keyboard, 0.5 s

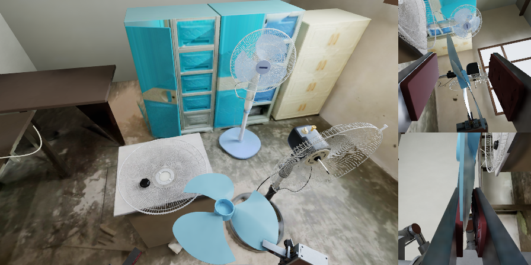R 221 722 188, -90 -7 42, -9 100 -2, 6. L -203 694 157, 51 -6 86, 15 -98 -15, 41. Base. Camera 885, 0 70 71, 100 0 0

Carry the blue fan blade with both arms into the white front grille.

R> a23 f5 w14 i3 e2 j1 x6 L> d17 r2 s4 q1 l1 x1
